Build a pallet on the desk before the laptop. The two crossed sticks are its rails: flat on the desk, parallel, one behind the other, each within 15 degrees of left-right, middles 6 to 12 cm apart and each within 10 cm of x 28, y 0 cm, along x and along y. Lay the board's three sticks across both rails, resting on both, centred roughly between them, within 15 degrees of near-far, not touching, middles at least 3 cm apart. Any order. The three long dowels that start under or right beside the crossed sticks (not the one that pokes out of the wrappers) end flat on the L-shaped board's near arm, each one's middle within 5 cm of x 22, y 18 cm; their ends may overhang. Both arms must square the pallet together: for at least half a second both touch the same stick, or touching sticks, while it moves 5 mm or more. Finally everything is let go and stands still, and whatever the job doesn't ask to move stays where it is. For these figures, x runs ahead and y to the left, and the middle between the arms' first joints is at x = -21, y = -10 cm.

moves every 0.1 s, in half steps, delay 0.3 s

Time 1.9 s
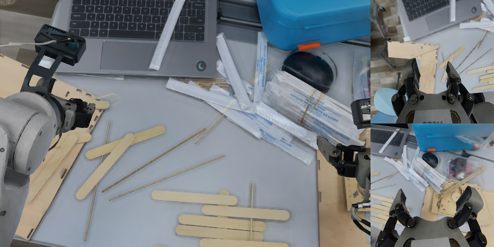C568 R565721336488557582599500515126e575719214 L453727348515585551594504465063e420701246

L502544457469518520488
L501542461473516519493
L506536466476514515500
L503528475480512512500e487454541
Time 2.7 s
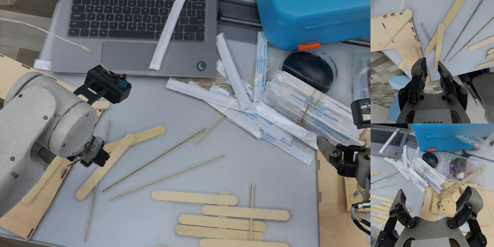C568 R565721336488557582599500515126e575719214 L459743332507599511583501445026e406683263

L504512489493504503500e498476521
L504510489493504505500e496470523
L497510493493504507500
L499510492493504505500
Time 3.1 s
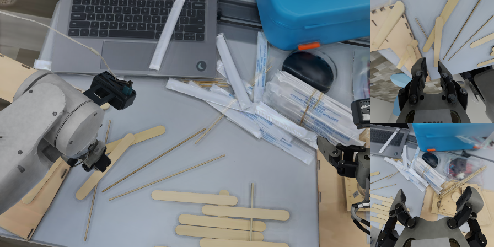C568 R565721336488557582599500515126e575719214 L460746329504600505581500442026e406680266

L502508491494504503500
L503504495e496480513
Le494478511
L493498503
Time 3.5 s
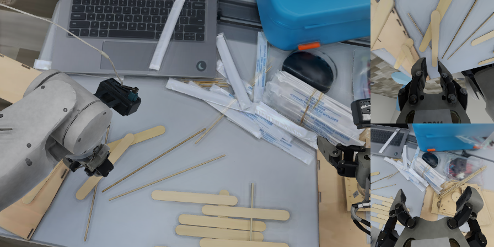C568 R565721336488557582599500515126e575719214 L460748327500600501580500440026e407677269

L496498503
hold
hold
hold
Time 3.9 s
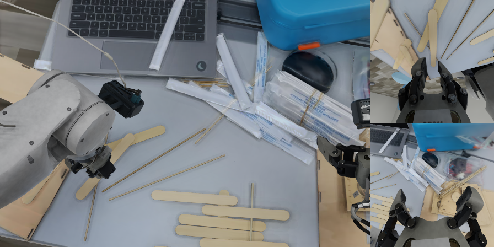C568 R565721336488557582599500515126e575719214 L460748327500600500579500439026e406675270

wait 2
L504528499
L510554498500502498500
L509552492
L503532493e505488513
L502516500e499476516
L493508503
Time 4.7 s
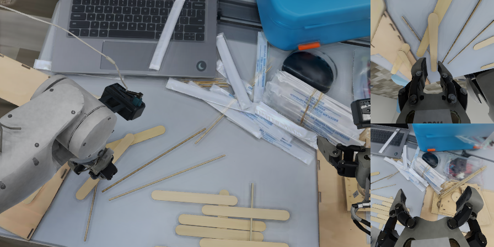C568 R565721336488557582599500515126e575719214 L461754327501600500579499439026e407675270

L496504501
hold
hold
hold
